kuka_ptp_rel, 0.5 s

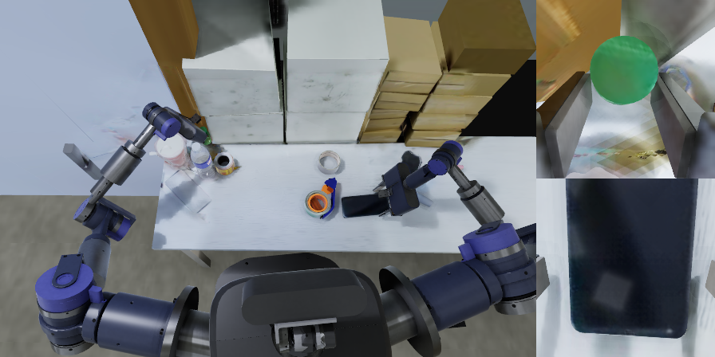R joints 104 -41 -97 -109 68 99 -51, 335 -384 29, 0 27 -96, 100 1 0, 90. L joints 39 67 -50 -77 -47 82 -2, 655 258 90, 28 -28 -92, -70 -71 0, 33. Camera -31 39 1206, 39 -2 -92, -9 -100 -2

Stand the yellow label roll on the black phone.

R: PTP_REL {A1 18.08, A2 -12.13, A3 -4.41, A4 -0.85, A5 -3.27, A6 15.66, A7 11.80}
L: PTP_REL {A1 -0.21, A2 -0.10, A3 0.07, A4 -0.30, A5 -0.14, A6 0.60, A7 -0.08}
L: GRIP(18.8)
